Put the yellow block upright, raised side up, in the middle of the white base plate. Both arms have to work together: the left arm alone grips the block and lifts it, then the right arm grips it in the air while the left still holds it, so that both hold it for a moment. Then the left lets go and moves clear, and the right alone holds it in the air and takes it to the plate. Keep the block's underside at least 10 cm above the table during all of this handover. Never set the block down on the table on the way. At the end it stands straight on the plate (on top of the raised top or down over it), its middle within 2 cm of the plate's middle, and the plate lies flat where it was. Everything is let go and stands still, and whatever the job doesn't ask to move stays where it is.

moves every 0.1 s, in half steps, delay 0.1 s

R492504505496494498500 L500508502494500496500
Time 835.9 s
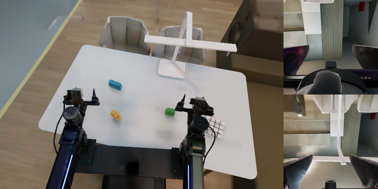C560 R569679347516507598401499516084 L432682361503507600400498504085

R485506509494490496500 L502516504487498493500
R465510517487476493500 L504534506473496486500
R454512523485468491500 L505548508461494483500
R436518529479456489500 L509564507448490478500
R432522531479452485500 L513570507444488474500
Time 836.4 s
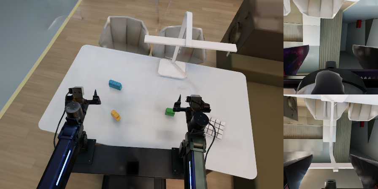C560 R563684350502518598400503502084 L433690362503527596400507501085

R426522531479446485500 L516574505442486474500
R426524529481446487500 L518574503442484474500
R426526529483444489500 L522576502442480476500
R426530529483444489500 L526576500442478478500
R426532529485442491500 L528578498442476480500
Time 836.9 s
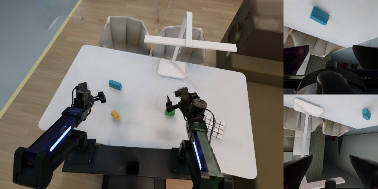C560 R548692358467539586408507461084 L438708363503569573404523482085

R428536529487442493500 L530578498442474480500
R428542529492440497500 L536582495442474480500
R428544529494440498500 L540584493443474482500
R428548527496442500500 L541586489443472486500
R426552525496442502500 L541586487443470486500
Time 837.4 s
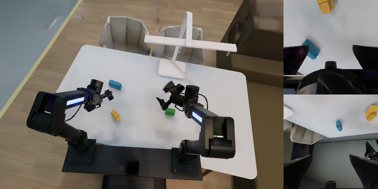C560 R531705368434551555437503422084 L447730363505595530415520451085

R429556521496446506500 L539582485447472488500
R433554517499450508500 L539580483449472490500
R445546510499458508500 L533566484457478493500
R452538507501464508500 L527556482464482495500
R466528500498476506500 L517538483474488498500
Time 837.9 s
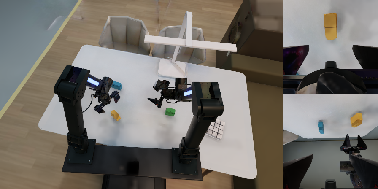C560 R517717375418549528467500406084 L456746362512599497428506431085

R474520496498482506500 L511526483480492499500
R485510493498490504500 L503514484486496501500
R491504491498494504500 L499510484492498503500
R493502490498496504500 L495506484494500502500
R493502490498496504500 L495506488494500502500
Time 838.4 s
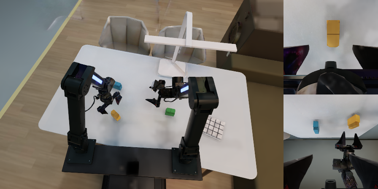C560 R515719375416548524473500404084 L458749361513599491431503428085

R493502492 L495506490
R493502492 L495506488494500502500
R496502494 L495504488
R498500496 L498502494
L498502496
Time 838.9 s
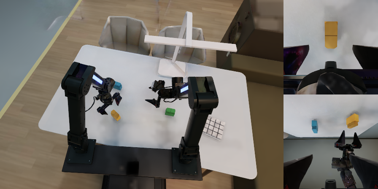C560 R514719375415547522474499403084 L458749360513599489431501428085

hold
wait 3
L500512500
L502524500
L504544502
L506558504
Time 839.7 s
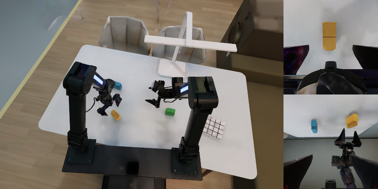C560 R514719374415547522474499403084 L458753359512598487431500428085

L506558504
L506550506
L506536506
L504524504
L504510504502500500460
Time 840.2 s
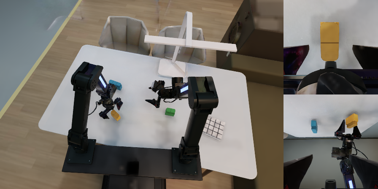C560 R514719374415547522474499403084 L458765359512598488431500428085

L502504502502500500460
L502500502502500500460
L500500500502500500463
L502500502502500500476
L502500502500500502486
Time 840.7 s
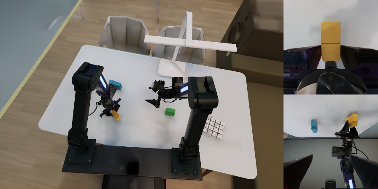C560 R514719374415547522474499403084 L459765359513599488431500428031

L502500502500500502486
L500500500500500500486
L498500496
hold
hold
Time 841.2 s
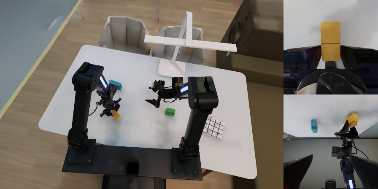C560 R514719374415547522474499403084 L459765359512599489431500428031

hold
L500488500
L500474502
L509444507500496500490
L517422511500494500490
L534408520500482500490
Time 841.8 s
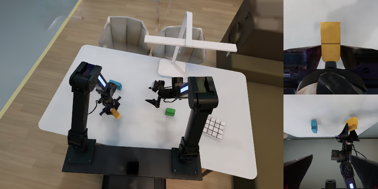C560 R514719374415547522474499403084 L460756361513599490432501427031

L546404525498470500490
L561412534496460500490
L567422537496454500490
L575434539496454498490
L577442541496454498490
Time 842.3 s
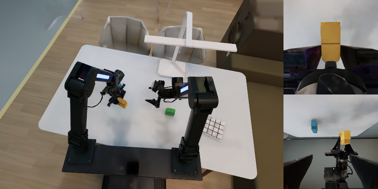C560 R514719374415547522474499403084 L472738370514599494452501413031

L571456539496462498490
L560472532494470500490
L542484521494482500490
L529492512496488500490
L514498503498494500490
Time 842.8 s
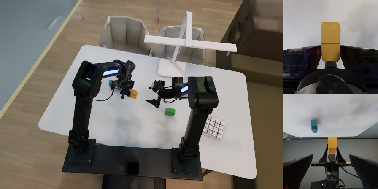C560 R514719374415547522474499403084 L487730379516599496473501404031

L506500500
hold
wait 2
R490506503
R482512505
R465524511
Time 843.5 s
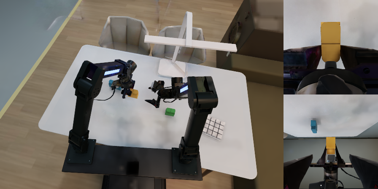C560 R513720374414547521475499403084 L488730379516599496474500403031

R453532519502502500500
R446536524
R446534526502504500500
R454528523
R461524521
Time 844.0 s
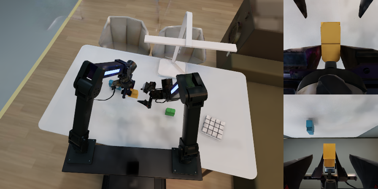C560 R501727377413546520477499403084 L488730379516599496474500403031

R475516518
R483512513
R493508509500506500460
R498504506500504498460
R502502506500504498460
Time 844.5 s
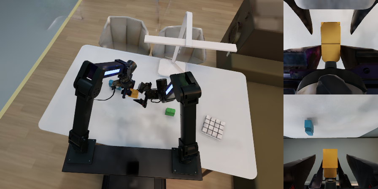C560 R496730379413545521476499403061 L488730379516599496474500403031

R502504506500504498464
R502502506502504498476
R502502504502502498485
R502502504502502498485
R502502504500502498485
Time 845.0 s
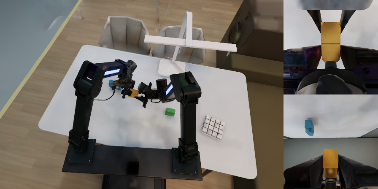C560 R496730379414545521475499403031 L488730379516599496474500403031

R502502504
R502502504
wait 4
L502500500498500500526
L500500500498500500526
L498500498500500500519
R496496494
R496496494
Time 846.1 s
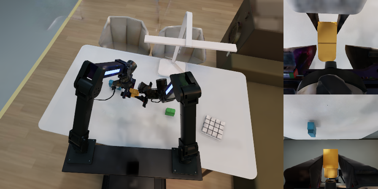C560 R496731380415547523473499404031 L488730379516599495475499403055

R498496496 L502496504
R498498496 L500496504
L484492507504500500529
L469486510506500502529
L435476517516500501517
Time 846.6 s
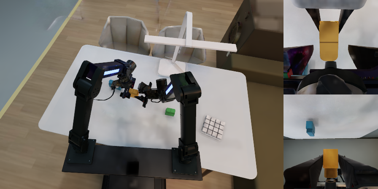C560 R496730380414546522474499403031 L485728380516599497475501403081

L411470520524502500500
R516500495 L403470523528502500500
R531500490500504500490 L405474523530504500500
R565498479502508500490 L423482516524504500500
R590496473504510500490 L435486515520504501500
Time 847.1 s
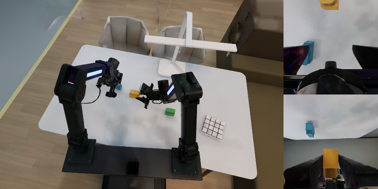C560 R500731377414546523473497404031 L466722383517598514476517404084

R616494468504514500490 L455492509512504501500
R627496461502516500490 L468494506508504499500
R631498454502518500490 L486496505504504500500
R631498452502520500490 L496498502
R631498450502522500490
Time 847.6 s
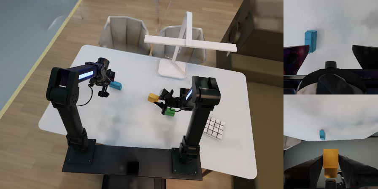C560 R530731369419546537457498410031 L457721384517596520475524406084

R631498450502522500490
R629498449500522500490
R626498447500522500490
R624500445500520500490
R622502445500520500490
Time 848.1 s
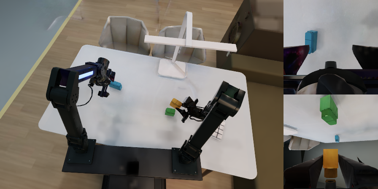C560 R564731359430547554438499421031 L457721384517596520475524406084

R620502445500520502490
R620506445498520502490
R620512443498516502490
R618514443496514502490
R614522446496510504490
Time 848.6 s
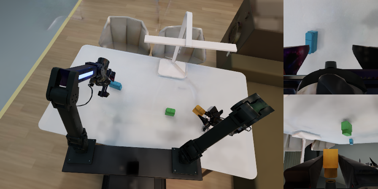C560 R598733347443547568424501435031 L458721384517596521474525406084

R613530448496508506490
R599554451496502506490
R587574456496498506490
R548584468496494506490
R517584481497496508490
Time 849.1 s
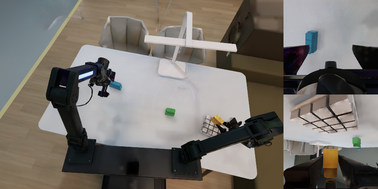C560 R626747337448548571420502440031 L458721384517596521474525407084

R497562490497496508490
R490544495496496506490
R492522497
R490512497
R490504497
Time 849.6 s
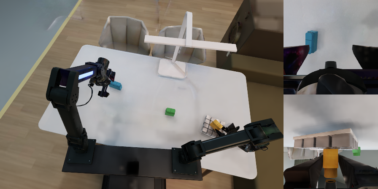C560 R629759335447547571420500440031 L457721384517596521475525406084

R490500497
R490500497
R490500497
R490500497
R490500497
R492500497
R496500498
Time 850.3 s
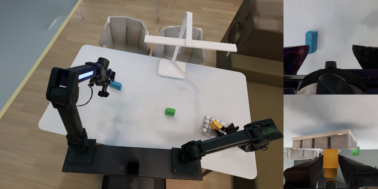C560 R628760335446547570421499439031 L457721384517596521475525406084

hold
hold
hold
hold
R500500500500500500525
R500500500500500500525
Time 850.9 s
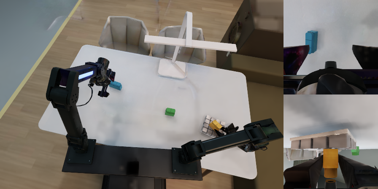C560 R627760335446547569421498439034 L457721384517596521475525406084

R500500500502500500518
hold
hold
hold
hold
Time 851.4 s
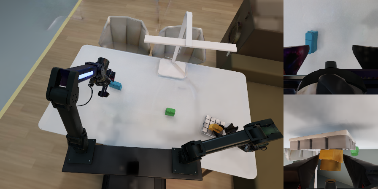C560 R627760335445547569421498439054 L457721384517596521475525406084

R506490496500502500530
R511482489500502500530
R520462476500500500517
R529444464
R529424458
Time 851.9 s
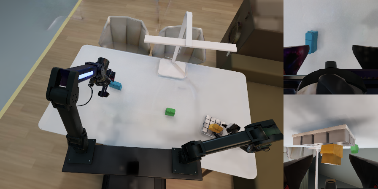C560 R629756333445546570421498439083 L457721384517596521475525406084

R527412458
R522414466
R514420473
R507442481
R503458486
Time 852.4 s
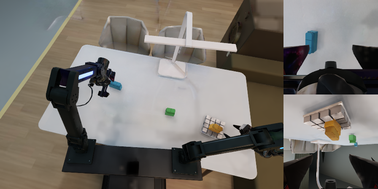C560 R635737325446546570421499439084 L457721384517596521475525406084

R499480492
R500490494
R500498496
R500498496
R500498496
R500498496
hold
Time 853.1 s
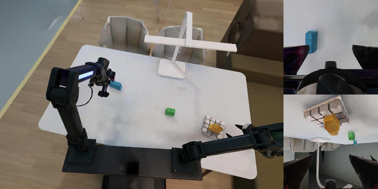C560 R636734324445546569421498439084 L457721384517596521475525406084

hold
hold
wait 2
R500512506498494496500
R499524512496488494500
R495546520491470487500
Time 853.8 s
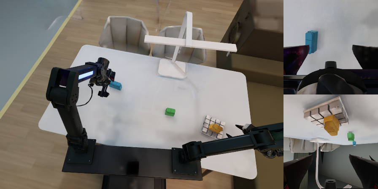C560 R636734324445548568422499437084 L457721384517596521475525406084

R488564527485456483500
R482574529482446479500
R478576526480444477500
R470576524487458481500
R468574524491474487500
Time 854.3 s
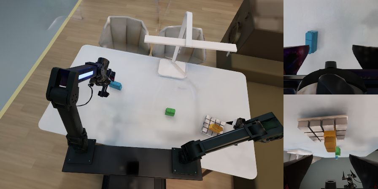C560 R631749332432565535453499412084 L457721384517596521475525406084

R470566522496488494500
R473556518
R481540513
R487528511
R495516508502504500460
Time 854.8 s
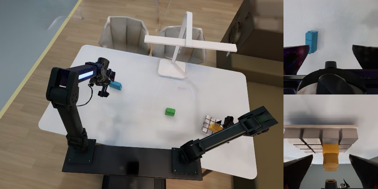C560 R625759335432567529459498409084 L457721384517596521475525406084

R496508506502504500460
R498506506502502500460
R498504506500502500465
R500502506500502500477
R500504506500502500485
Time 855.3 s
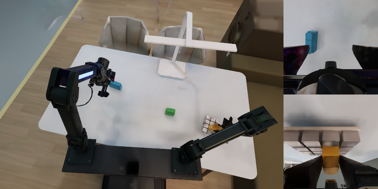C560 R625760336432567530458498409031 L457721384517596521475525406084

R500502504502502500485
R500502504502502500485
hold
hold
hold
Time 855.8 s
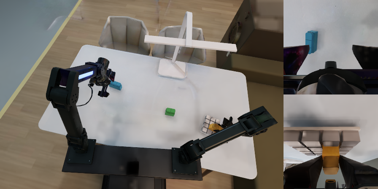C560 R625760336432567531457498410031 L457721384517596521475525406084

hold
R500498500498500494490
R500496500495500490490
R502488500489498481490
R500480500486498475490
R502476502484500471490
R502478500484500469490
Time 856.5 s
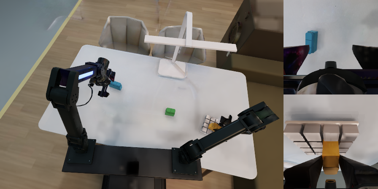C560 R624758337441576527457499410031 L457721384517596521475525406084

R509486509486500477490
R515492519491500487490
R513496515496502494490
R509496509
R504496504
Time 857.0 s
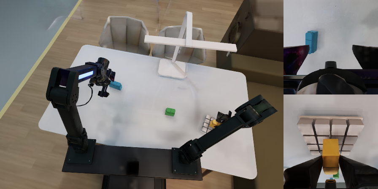C560 R625755340452585522457499410031 L457721384517596521475525406084

hold
hold
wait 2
R498498496
hold
hold
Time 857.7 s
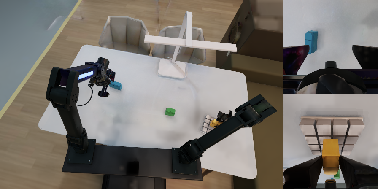C560 R626755341452585522456499410031 L457721384517596521475525406084

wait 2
R502504502
R502510502
R502514502
R500516500
R502512502
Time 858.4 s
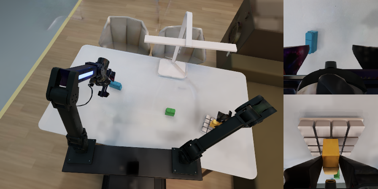C560 R626756340452585522456498410031 L457721384517596521475525406084

R502510502
R502506502
R502504502
R502504502
R502504502
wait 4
R502502500500500500525
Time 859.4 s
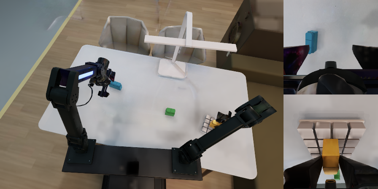C560 R626757340452585522456498410031 L457721384517596521475525406084

R502502500500500500525
R498500498498500500518
R498496498
R498496498
R500496500
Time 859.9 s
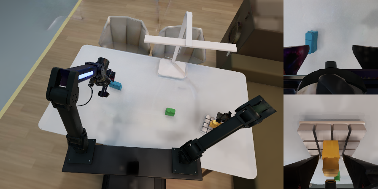C560 R626758340452585522456498410054 L457721384517596521475525406084

R500496500
R504484498500500500530
R508474495500500500530
R516450493500498500517
R521430488
